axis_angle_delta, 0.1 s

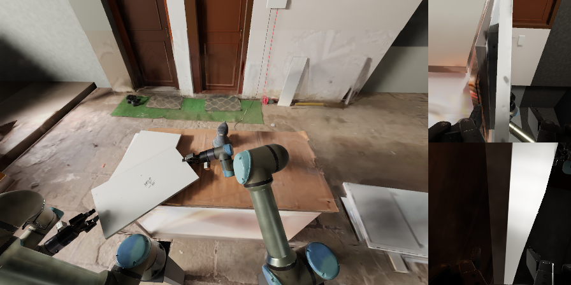R 537 256 53, -4 92 -38, -29 35 89, 62. L 188 684 39, 76 -65 3, -2 3 100, 61. Camera -130 30 955, 69 4 -73, 4 -100 -1

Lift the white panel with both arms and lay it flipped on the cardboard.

right position: 0.0 0.3 -0.1; rotation: -0.11 -0.99 0.11 0.1
left position: 0.3 -0.3 0.1; rotation: 0.88 -0.42 0.21 0.4; gripper: 6.2
